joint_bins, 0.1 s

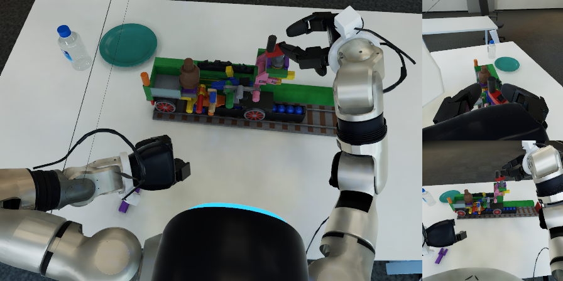R joints -73 -30 16 15 4 78 24, 413 -72 290, 21 90 -38, 97 -23 0, 31, tips -16 60 133, -16 98 130, -51 38 63. L joints -85 97 -130 -44 66 14 28, 223 143 108, 58 9 -81, 3 -100 -9, 39, tips 6 56 127, 7 105 135, 43 37 57. Camera -4 10 699, 44 6 -90, 14 -99 0

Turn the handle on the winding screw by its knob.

129 128 128 127 128 128 128 101 128 128 128 128 128 128 128 128 128 129 131 126 135 130 118 138 93 128 128 128 128 128 128 128 128 128
